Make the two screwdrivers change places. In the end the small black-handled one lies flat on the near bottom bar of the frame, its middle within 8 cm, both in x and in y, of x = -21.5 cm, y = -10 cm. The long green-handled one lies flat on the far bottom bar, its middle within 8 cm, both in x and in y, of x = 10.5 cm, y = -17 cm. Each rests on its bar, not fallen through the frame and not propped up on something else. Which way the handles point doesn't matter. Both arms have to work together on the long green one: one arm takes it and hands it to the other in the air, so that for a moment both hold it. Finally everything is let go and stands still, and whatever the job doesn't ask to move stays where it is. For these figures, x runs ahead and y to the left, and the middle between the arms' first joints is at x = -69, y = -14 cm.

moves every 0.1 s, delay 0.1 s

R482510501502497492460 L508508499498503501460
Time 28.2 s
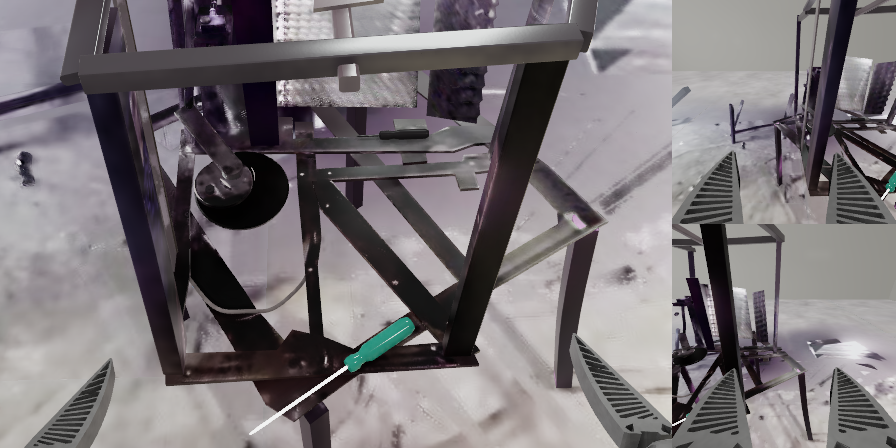C556 R572664328499536593600498502119e556623165 L437667322495538592600501505119e441617159

R464520501503494485460 L516517497496506503460
R455526500503492482460 L520522496495508503460
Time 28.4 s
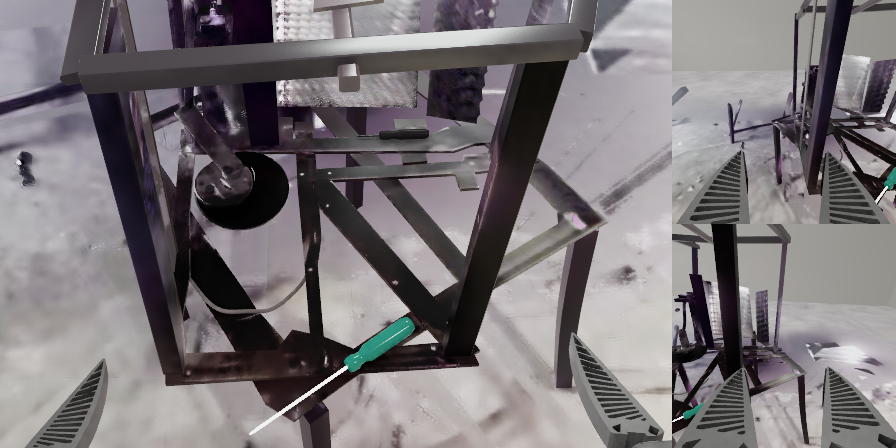C556 R570665328499535594600494503100e556622165 L437668322496539592600502504099e440617160

R455525501504492481467 L521522496495508503460
R454523502505492482477 L520522496495508504460
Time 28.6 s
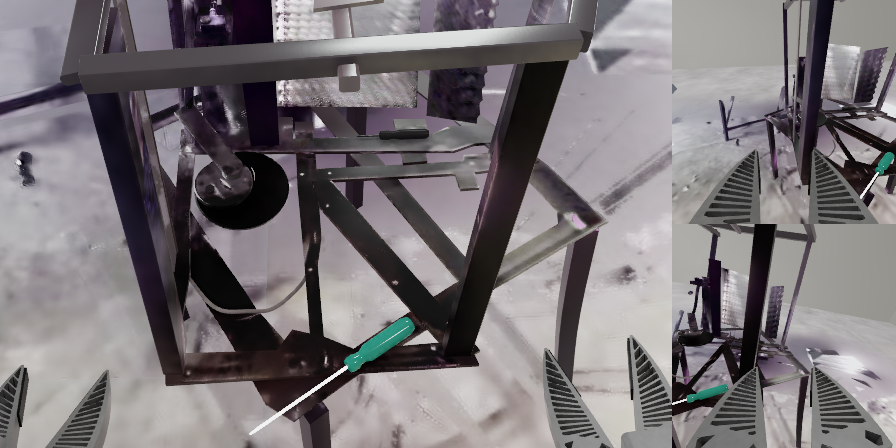C556 R561670328499533594598481508066e561621164 L441672322500542591600504498065e437618160

R455523503504493482500 L521522496495508503476
R457523506503493481500 L521522496495508503490
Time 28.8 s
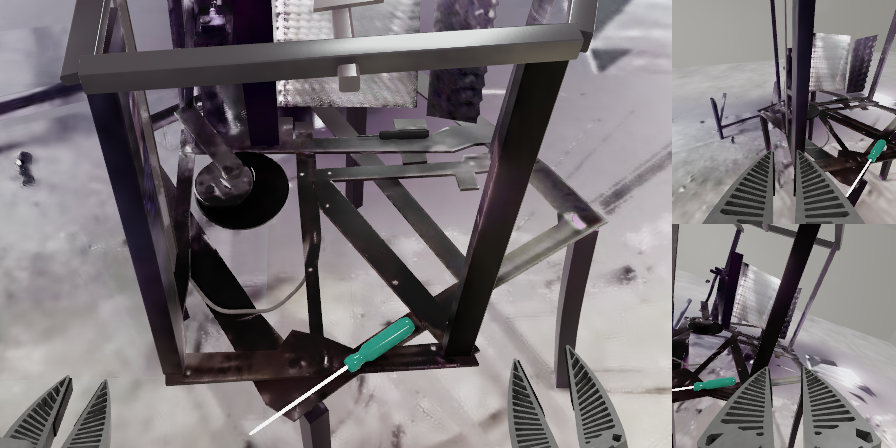C556 R549677328498529596593465513041e564624165 L446677321505546589599506491022e433620162

R460523509503493481500 L520522497495508503500
R463522515502494481500 L520522497495508504500
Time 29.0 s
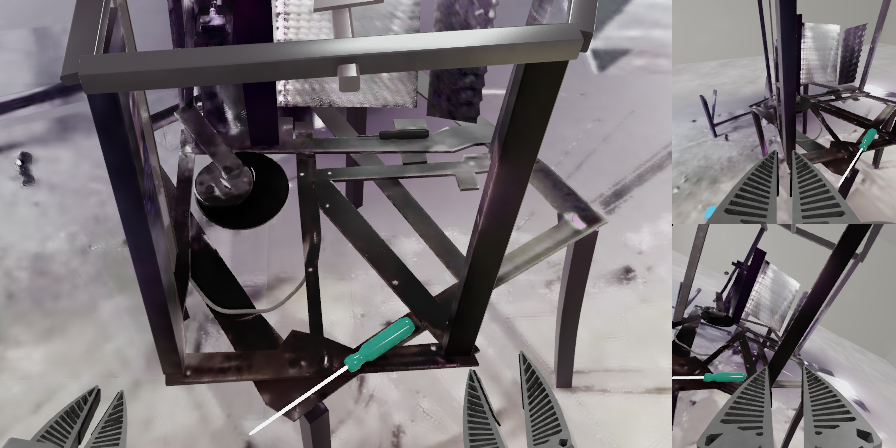C556 R540681328497527596586452517041e564629168 L451682320509549587599508486016e429621164

R466522519500495481500 L520522497495508504500
R472520527498496481500 L519521496495508503500
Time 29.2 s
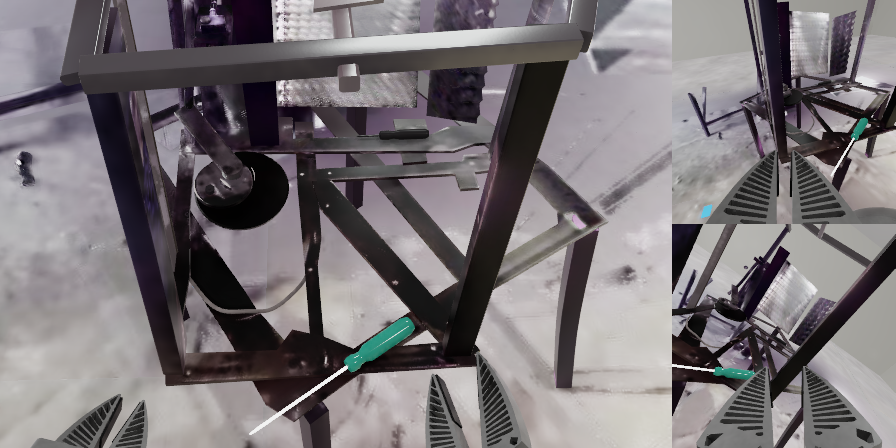C556 R532686330496527596578440520041e563635172 L455686319512553584597510480016e426624167

R474519533497496481500 L519521496495508503500
R480516540496498481500 L519521497495508504500
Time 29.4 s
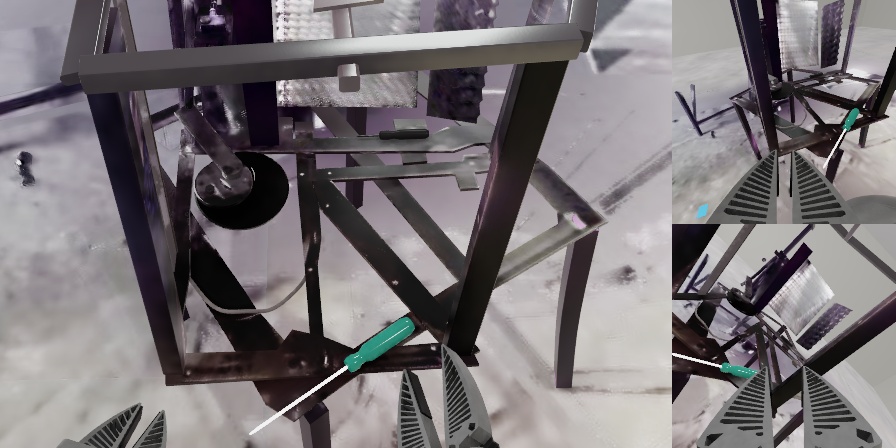C556 R526691335496529596568430524041e559641177 L459690319516556582596511474016e423626169

R483514544494499482500 L519521498495508504500
R487511550493500483500 L519520499495508503500
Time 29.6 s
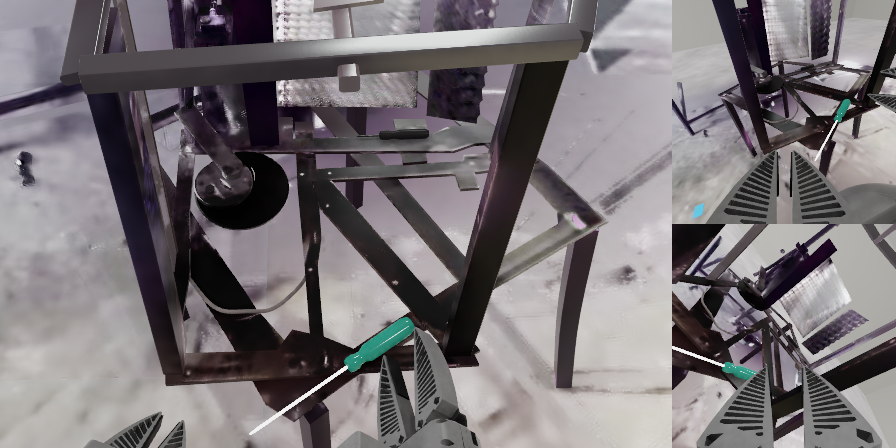C556 R521695342499534594556422528041e554648185 L463695318519559578594512468016e420629173

R490509553492501483500 L519520499495508503500
R491507555492501483500 L518518502496508504500
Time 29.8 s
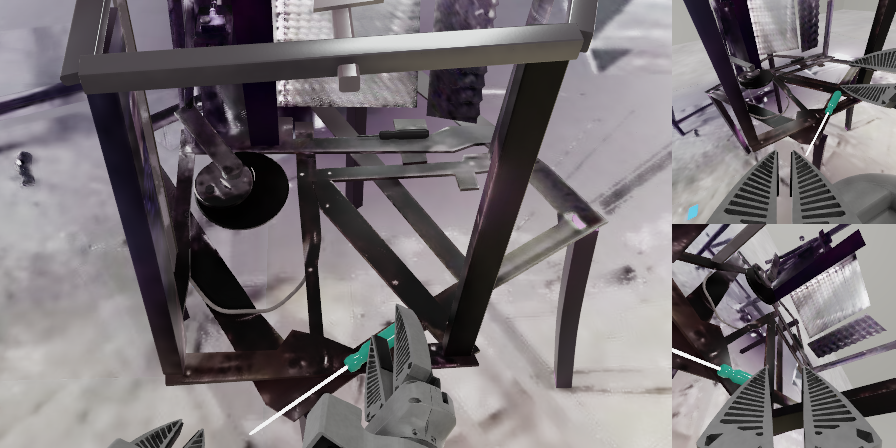C556 R518699351503539592545418534041e548654196 L467699318522562575592512463016e417633178

R490505556492501483500 L517516504496508503500
R490505559492500484500 L516515505496508503500
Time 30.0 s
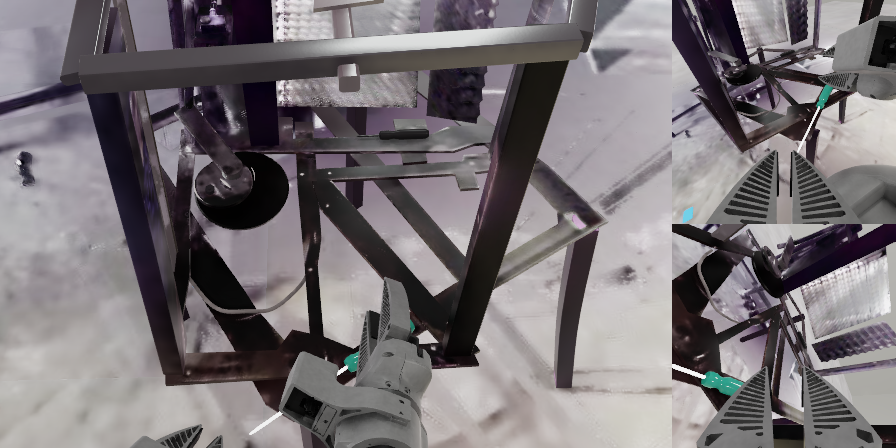C556 R517701359507543590537415538041e543658206 L470702318524565572590513459016e415636182

R490506561491499485500 L516515505495508503500
R498505564491497487500e492504580 L516513508495508502500
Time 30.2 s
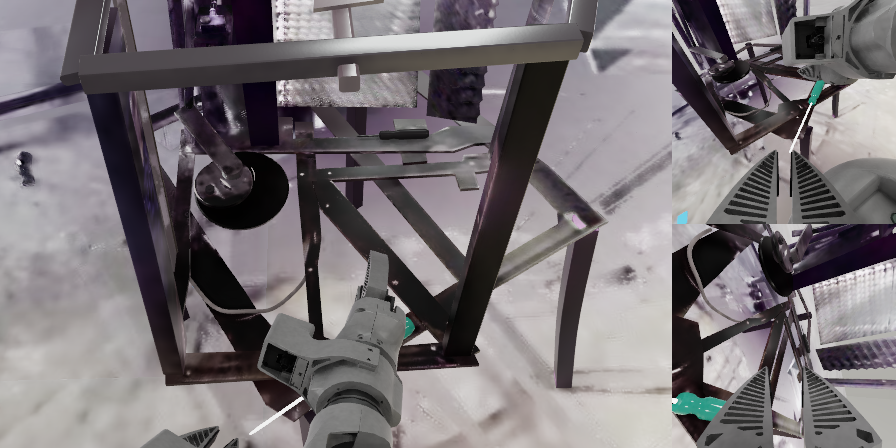C556 R514705372514549586523414546041e536660224 L475706318528568568587512452016e412641190

R500503565491496490500e502500579 L515510512496508501500
R510501566492494493500 L515509513497509501500
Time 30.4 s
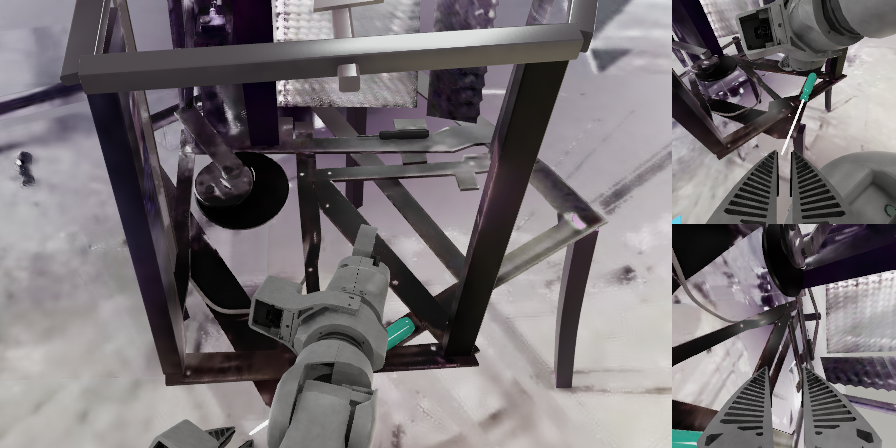C556 R513707380515554583517416551041e533661235 L477708319530570564584511448016e410644195

R512503565491493495500 L515510513496509502500
R513502559492492497500 L518509520495511501500
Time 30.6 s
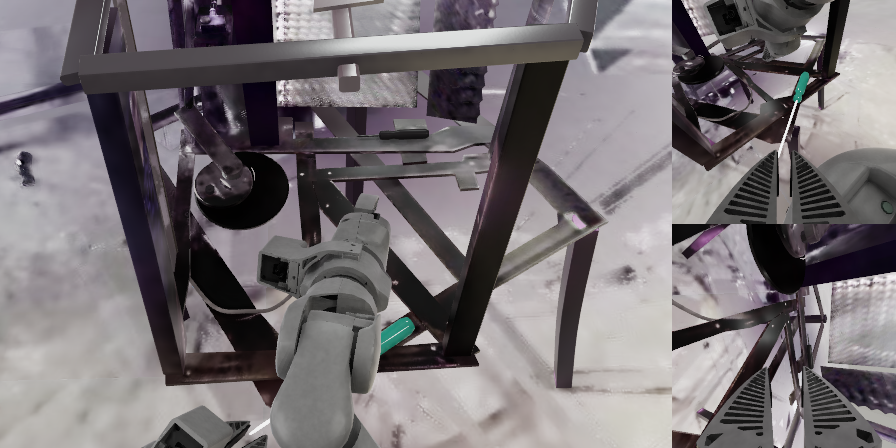C556 R515709396515560579509420559041e534660252 L482711321535573559580510441016e407647206

R512501555492492499500 L521507529494513500500
R513501547493493499500e515483552 L518505532495512501500
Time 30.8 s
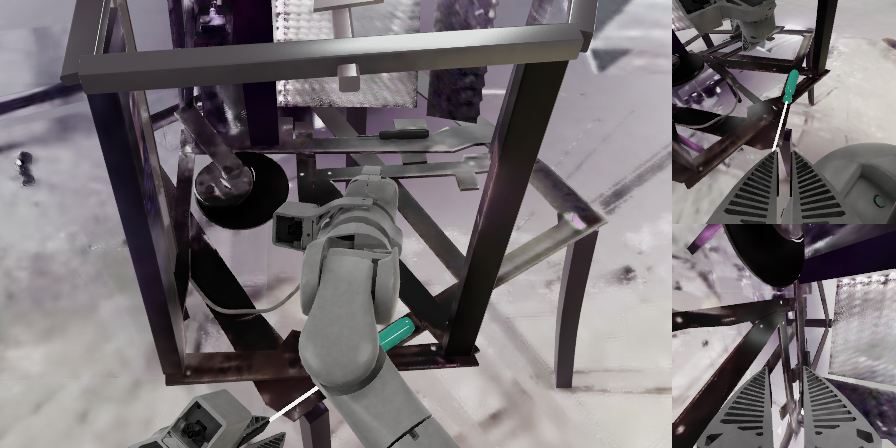C556 R517711407511565576504424565041e536657264 L487713324541575552574506433016e405650217

R511500543494494499500e513480548 L514502532496510501500
R512498536495495499500 L510500527497508500500
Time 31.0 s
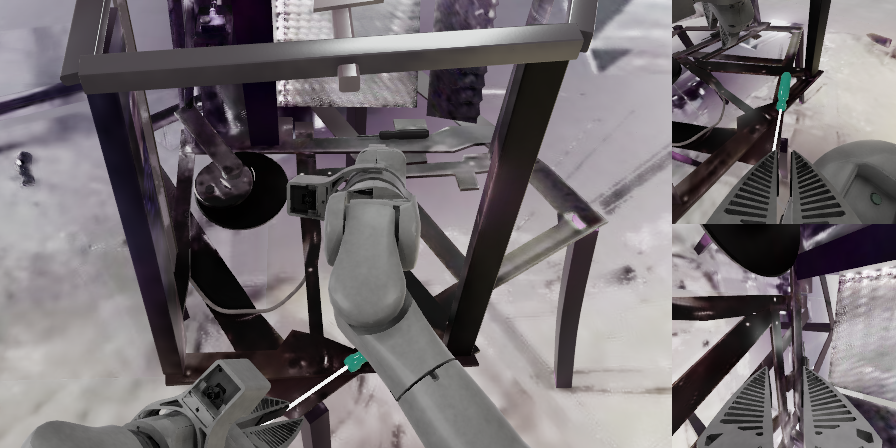C556 R518713415508569572501428569041e538654274 L491715329545577545568503427016e404651231

R510497530496496499500 L508500522498506500500
R506497520498498500500 L506500515499505500500
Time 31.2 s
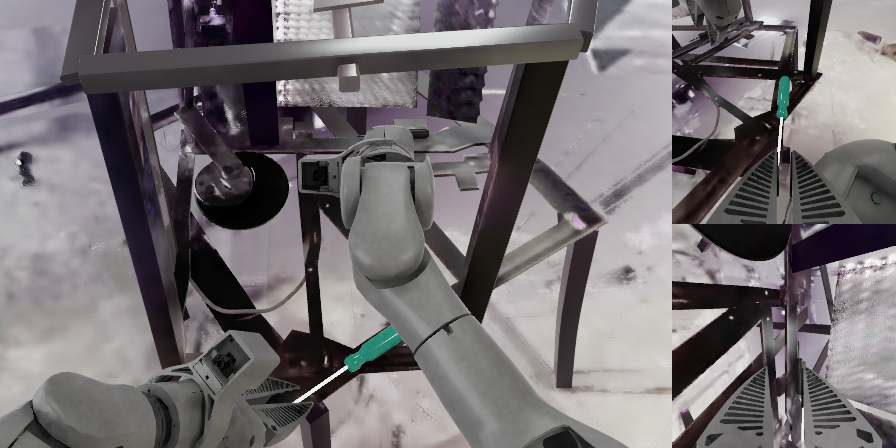C556 R520713422506572570498430572041e539650281 L493716334547579540564501423016e403650240

R504497513499499500500 L505499511499503500500e496493520
R501498507 L502499506
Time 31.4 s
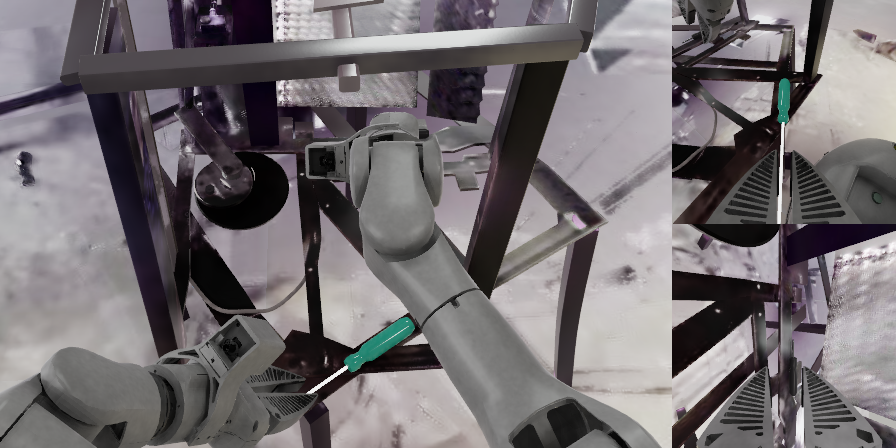C556 R521713425506572569497431572041e540648284 L494716336548579538562500422016e403649244

R499498503 L498499504
R498499501 L498501500
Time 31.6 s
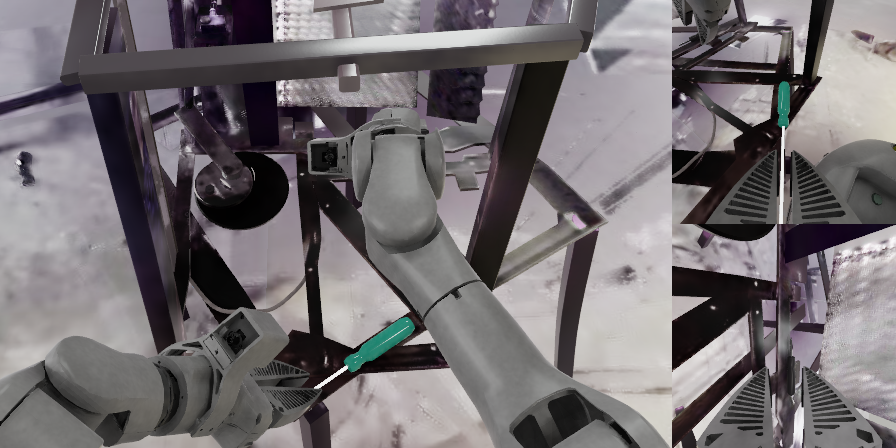C556 R522713426506573568496432573041e540647286 L495715337549579537561499421016e402648247

R498500501
R498499501
R498499501
hold
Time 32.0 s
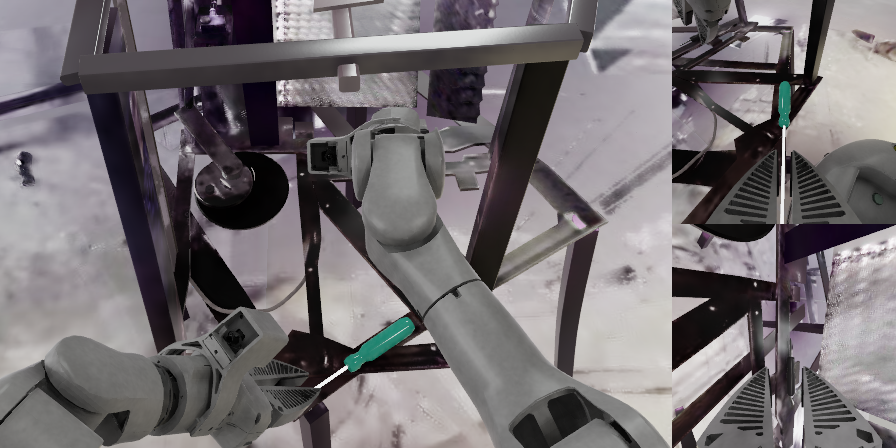C556 R522713426506573569496432573041e539647286 L495715337549579537561500421016e402648247

hold
hold
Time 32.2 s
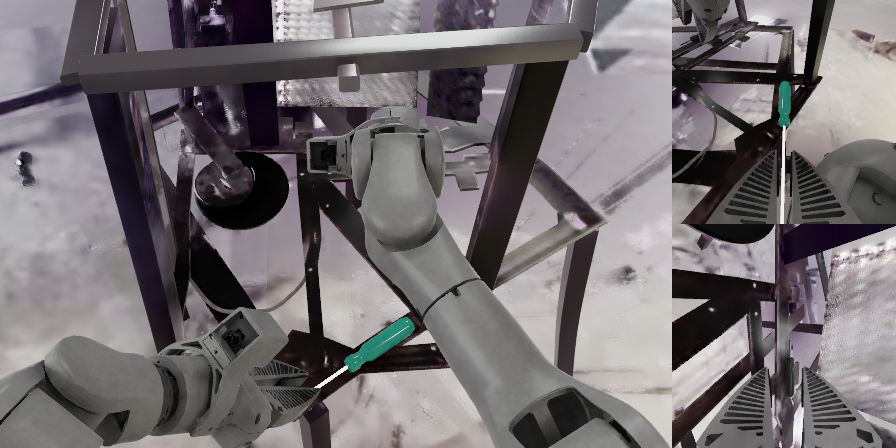C556 R521713426505573569496432573041e539646286 L495715337549579537561500421016e402648247

hold
R500508508 L505508504
R501516516 L510517508
R501514515 L511514511
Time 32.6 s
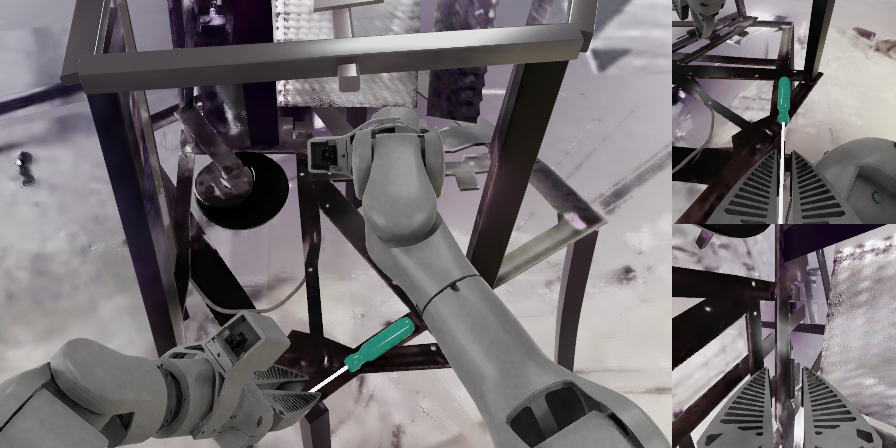C556 R522715428505573569497432573041e538644288 L495719337548580536561499421016e403649247

R500508511 L509508511
R499505508 L507505508
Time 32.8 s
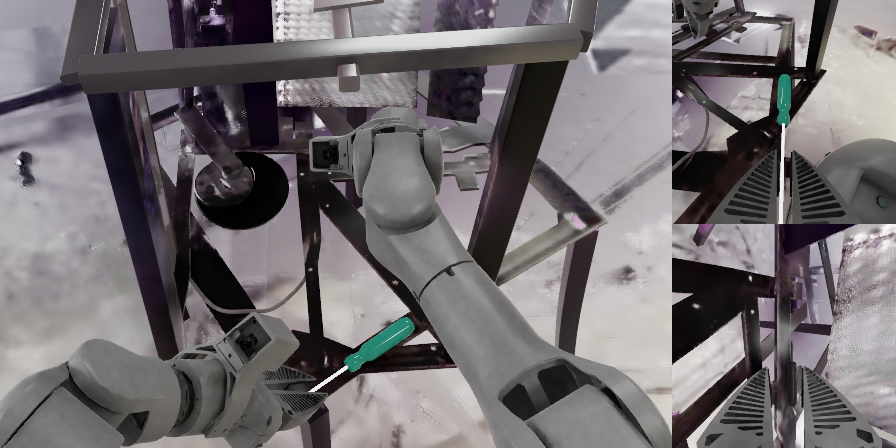C556 R522718431505573568497432573041e537641290 L497721338548580536561499421016e404650248

R499504506 L506503506
R499503505e500493507 L505500505501501500484
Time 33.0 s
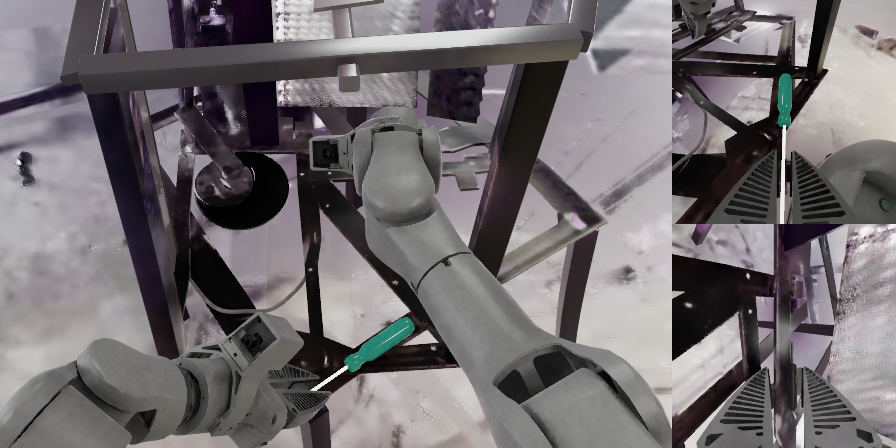C556 R522719432505573568496432573041e535638292 L498723339548580536561499421016e405650249

R500503504e501494506 L503498504501501500484
R508501503500500499492 L502497503
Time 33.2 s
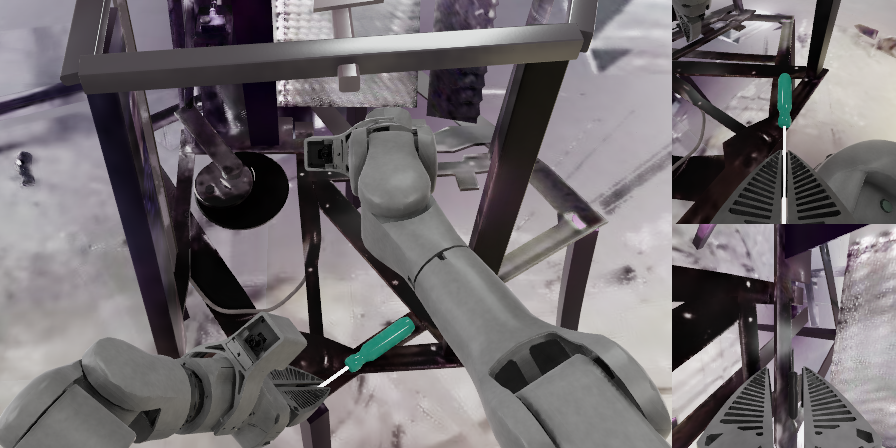C556 R520720433504573568497432573041e535637294 L498724340548580536561499421004e405650250

R506502499500500499492 L502498502
R502503497500500500491 L502492501501500497500
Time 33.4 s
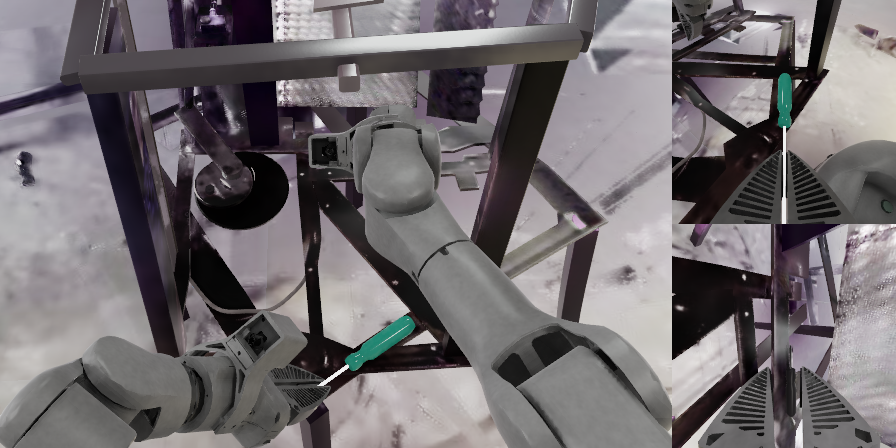C556 R521720434504573569497432573037e535636295 L498724340548580536561499421004e405650250

R502503497500500499494 L502485500501500495497
R502502495500500499491 L500486494505507495497e480485489
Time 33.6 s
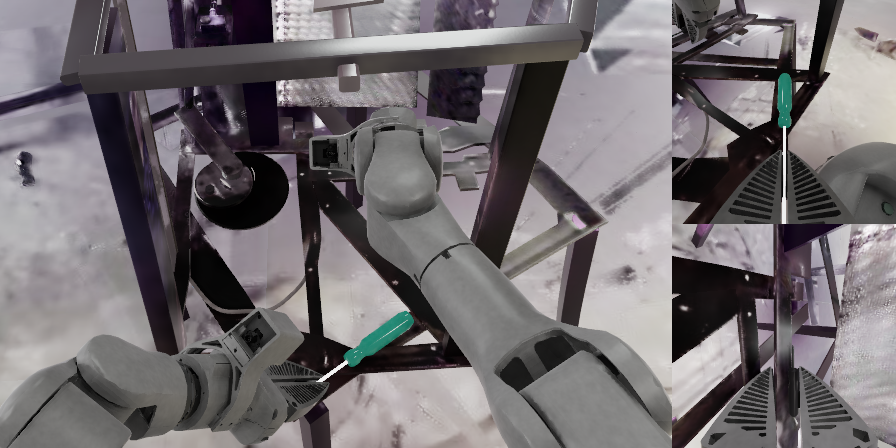C556 R521721433504573568497432573031e536637294 L498722341550578537562498421004e404650249

R502501493500500499491 L498489491509514496497e471476486
R503502494500500499494 L492492490511516498497
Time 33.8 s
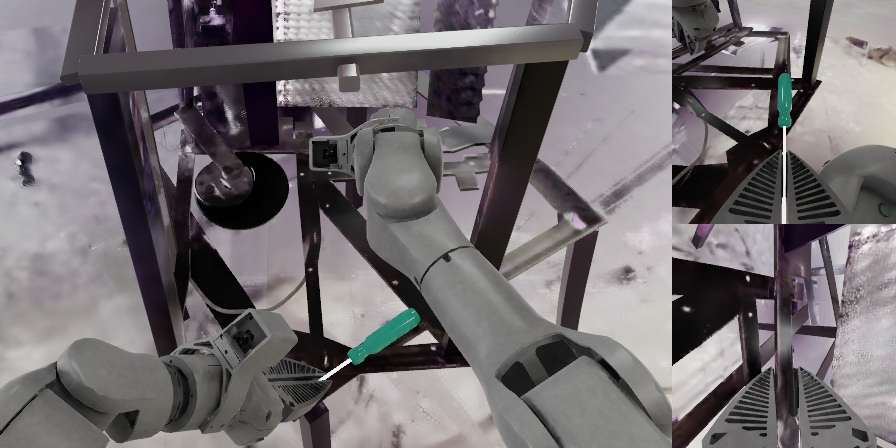C556 R521721432504573568498432573027e536638293 L499718340555575537556500417004e401647246

R503503496 L492493490511515498497
R502499497500500498504 L494493488511515497497
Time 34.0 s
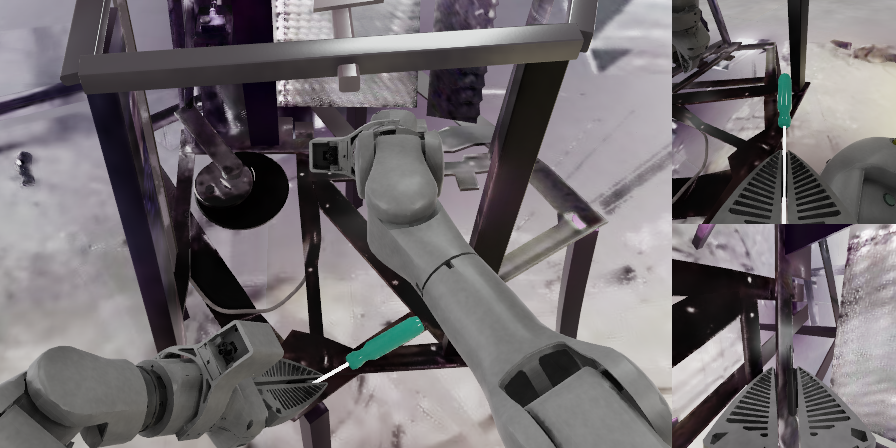C556 R521720432504573569498431573026e537639292 L498717339559572537549504413004e396643244

R502496498 L495492486510516497497
R503497498 L497491484509515497497
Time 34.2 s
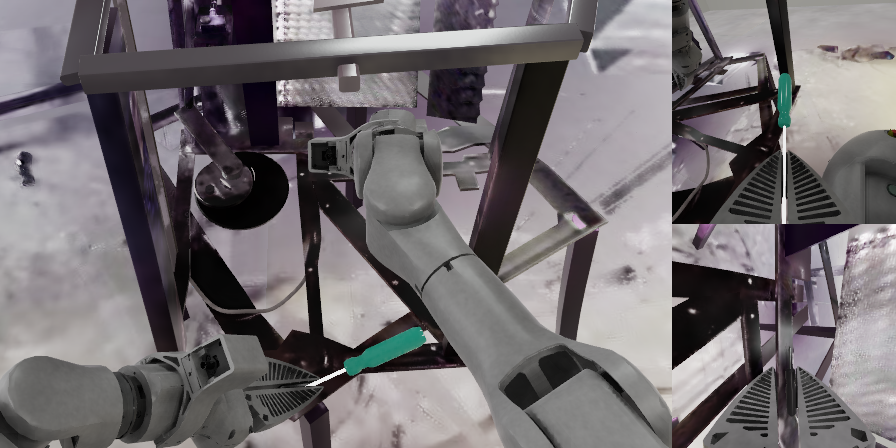C556 R520719432504573569497431573027e537640292 L496714336566566536538512408004e392638241

R505501498 L498491487508512497497
R505503498 L499493488507510497497
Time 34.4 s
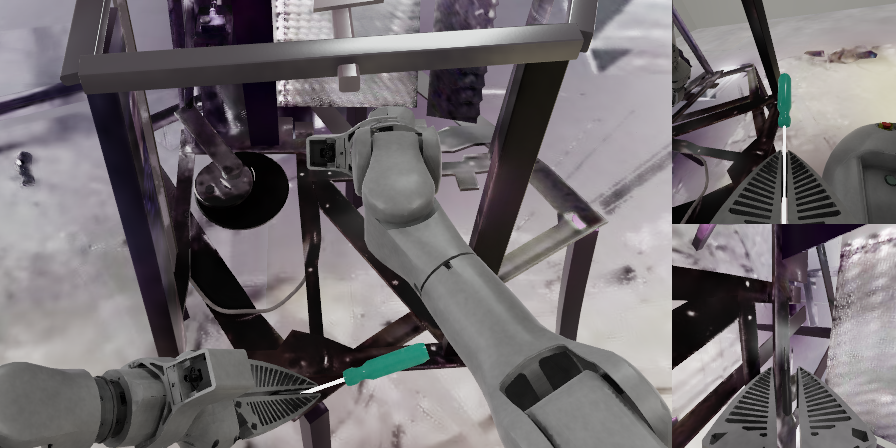C556 R520718432504573569497431573028e537640292 L496713334570563534530516406004e390635239

R505503498 L499495491505508498497
R505502498 L500496492504506498497
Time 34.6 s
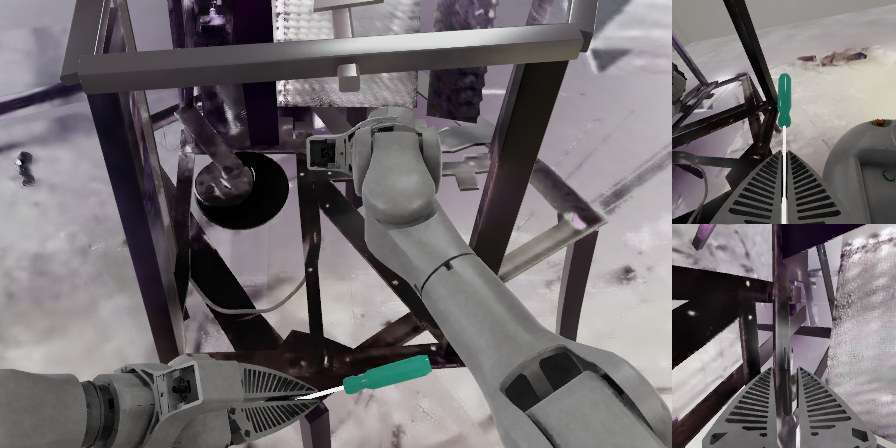C556 R520719432504573569497431573028e538640292 L496711332574560531523521405004e388633238

R505502498 L500495494504505498497
R503502499 L500496494503505499497
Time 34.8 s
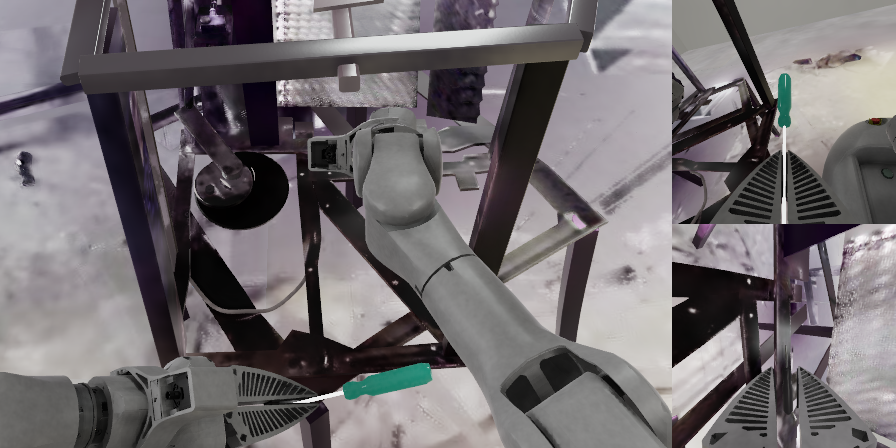C556 R521719431504573569497431573028e538640292 L496710331576558530520523405004e388632238

L500496495503505499497
Re506502501 L500495496503504499497
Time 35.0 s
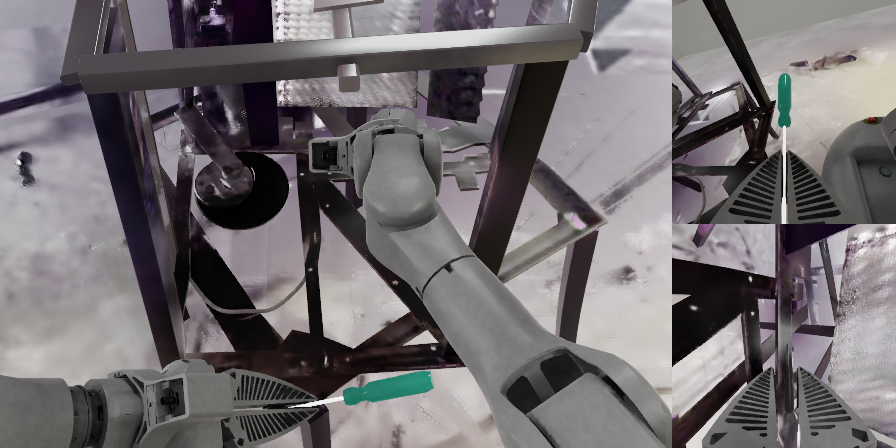C556 R521719431505573568497432573028e538641292 L496709329577557529517525405004e387631237

Re506502501 L500495496503504499497
R504496503 L500498497502503499497
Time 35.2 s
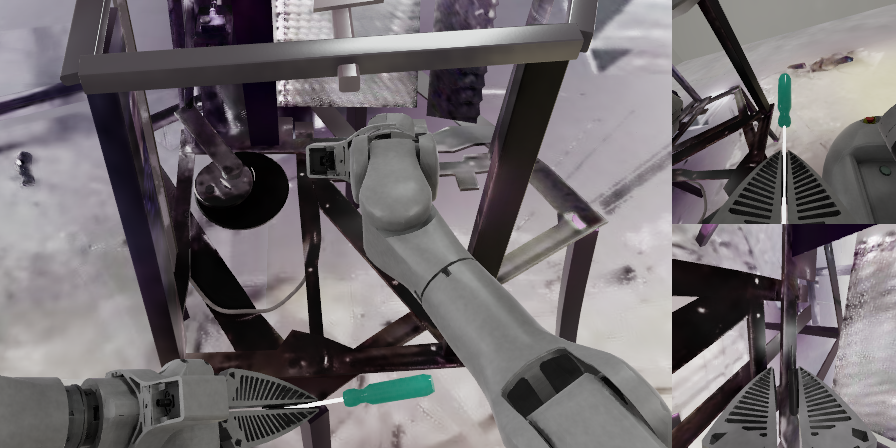C556 R521720431505573568496432573028e538641291 L496708329578556528515527405004e387631237

R498498501 L500499499
R498500500
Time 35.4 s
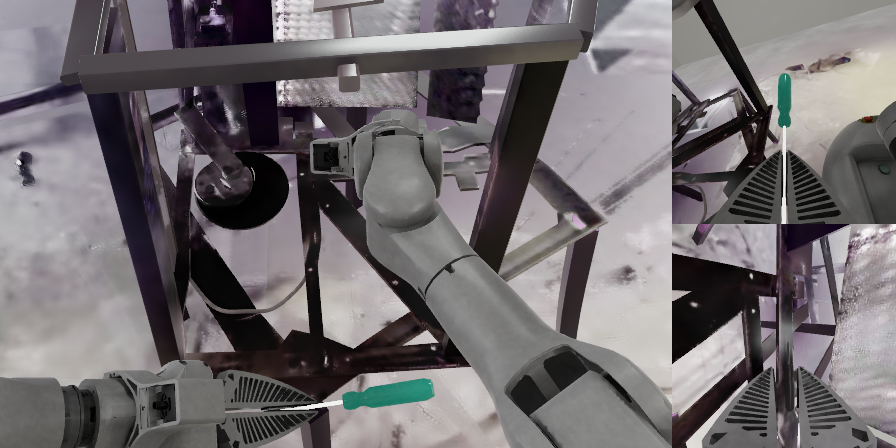C556 R522719431505573569496431573029e539641292 L496708328579555527514527405004e387631237

L501499499
R498501499 L501499499
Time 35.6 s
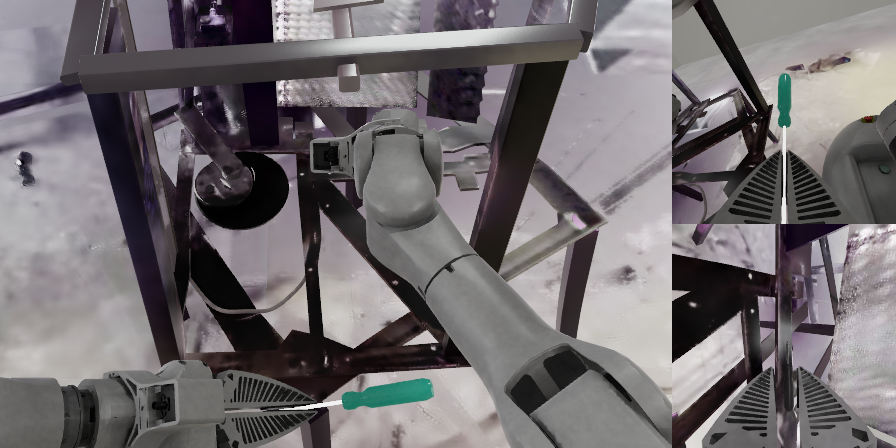C556 R522719431505573569496431573029e539641292 L496708328579555527514528405004e387631237

L501499499
hold
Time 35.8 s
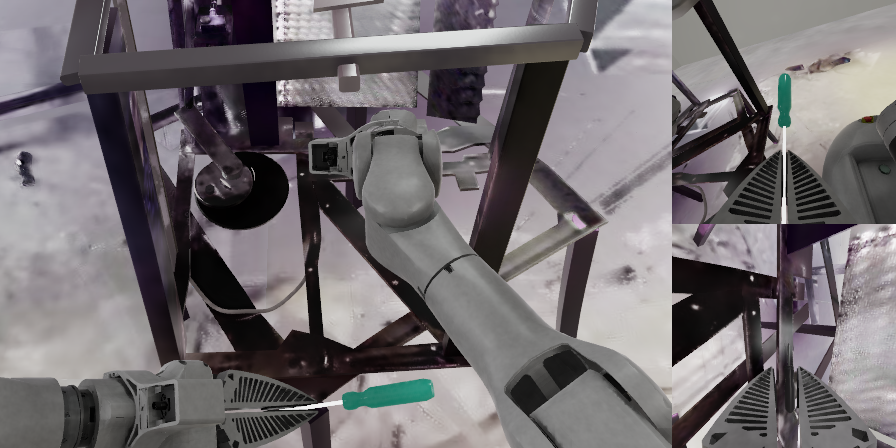C556 R521719431505573568496432573029e539641292 L496708328579555527513528405004e387631237

hold
hold
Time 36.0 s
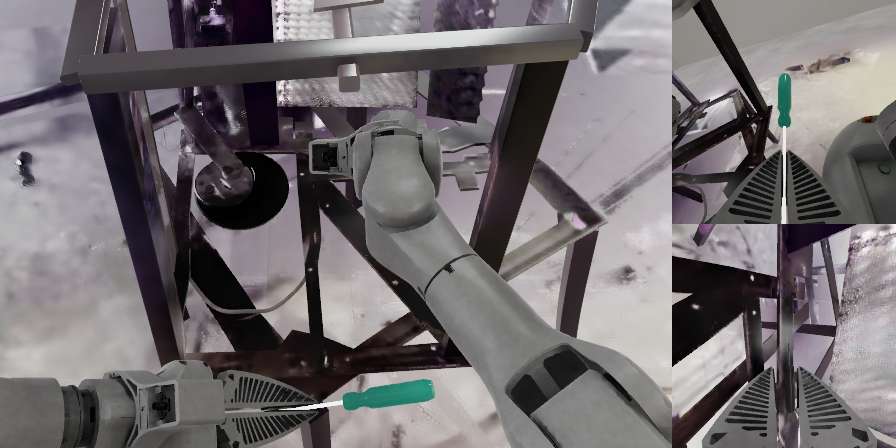C556 R522719431505573568496432573029e539641292 L496708328579555527513528405004e387631237

R500500502500500500505 L489502500
R500500503500499500505 L477504500
R498502504 L471506499
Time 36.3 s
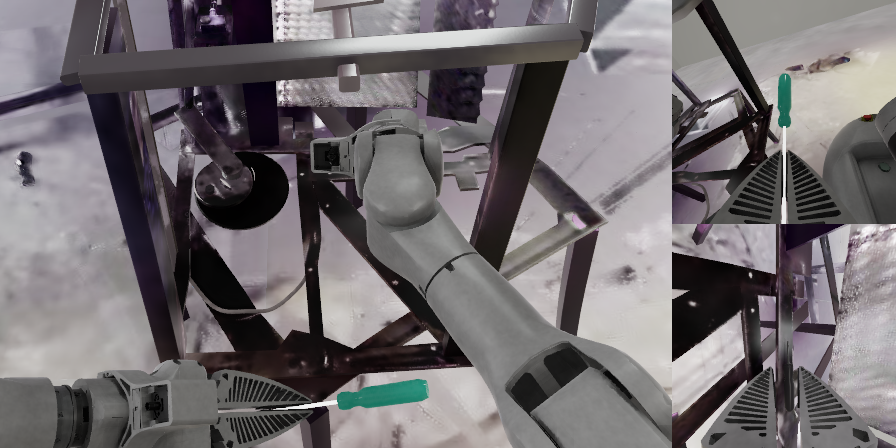C556 R522719431505573569497432573030e539641292 L494708329579555527513528405004e387630237

R498505505 L471506498499500501497
R497504501500500501494 L471506499
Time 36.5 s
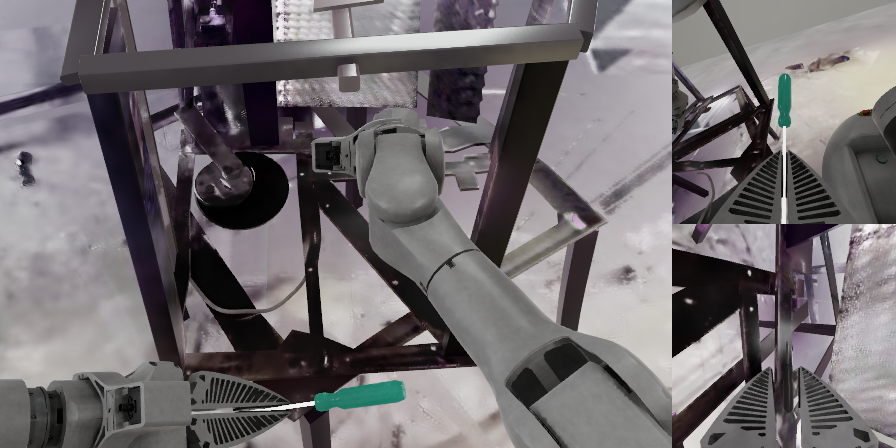C556 R523720432505572569496431573033e539640293 L487709328579555527513528405004e386628236

R496502498500500501494 L471506499
R497501495500500501490 L471506499500500501497
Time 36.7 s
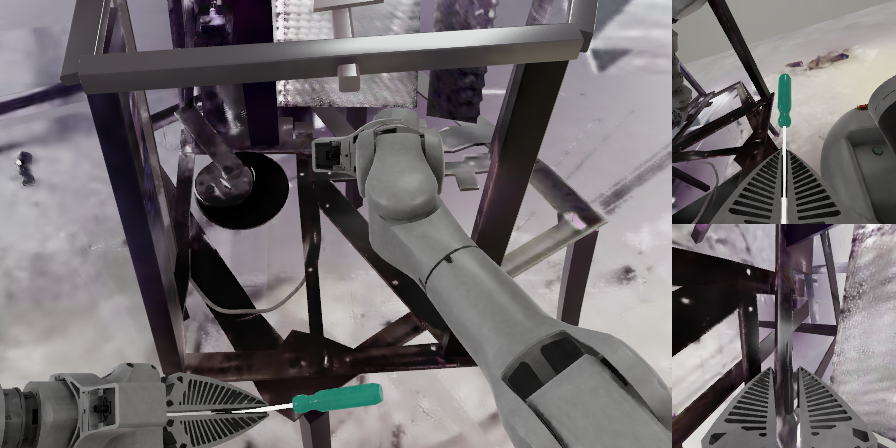C556 R522721433505573569496431573028e538639294 L481710328579556527513528405004e385626235

R498499493500500501493 L471506499
R500499496500500500493 L471505498
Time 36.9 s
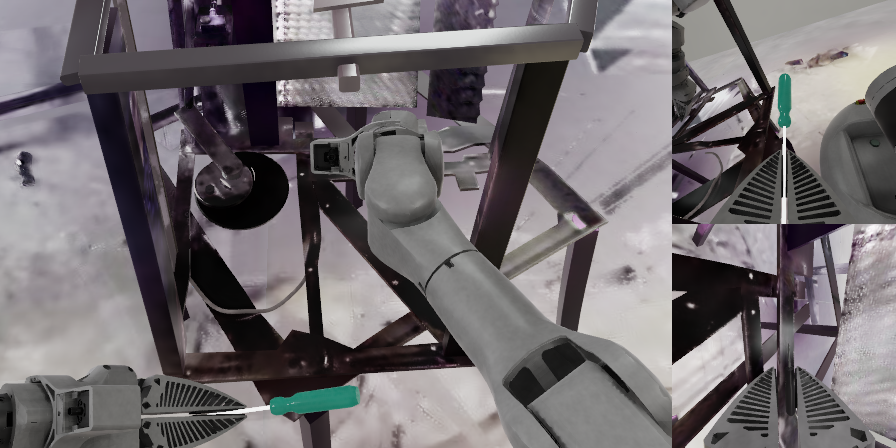C556 R522720432504573568497432573022e539640293 L475711328578556527512529405004e384624235

R501499500 L471505499
R501500501500499499491 L471505499499499501497
